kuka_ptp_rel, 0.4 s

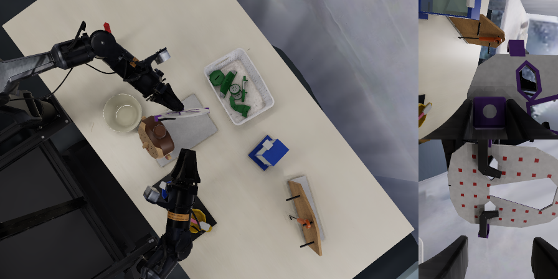R joints 13 70 -32 -47 -49 -32, 307 -101 342, 70 71 5, 20 -26 94, 45. L joints -10 96 -75 -76 59 1, 359 15 320, 25 -89 -38, 17 -34 92, 22. Camera 348 -131 1175, 3 3 -100, 80 -60 0

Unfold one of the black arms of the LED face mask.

R: PTP_REL {A1 -0.01, A2 0.07, A3 0.08, A4 0.10, A5 -0.13, A6 -0.13}
R: GRIP(45.0)
L: PTP_REL {A1 -1.28, A2 -1.24, A3 1.40, A4 -1.52, A5 -1.37, A6 -2.41}
L: GRIP(0.0)
